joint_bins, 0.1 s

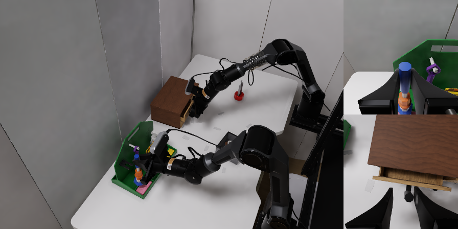R joints 33 124 -88 -19 34 34, 449 -61 82, 43 10 -89, 21 -98 -1, 32. L joints 4 107 -45 3 -42 -1, 486 333 185, 96 4 -28, 4 -100 0, 16. Camera 95 842 1046, 32 -63 -71, -89 -45 0

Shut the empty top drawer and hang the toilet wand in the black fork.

127 130 125 129 130 126 81 128 130 126 127 128 128 0
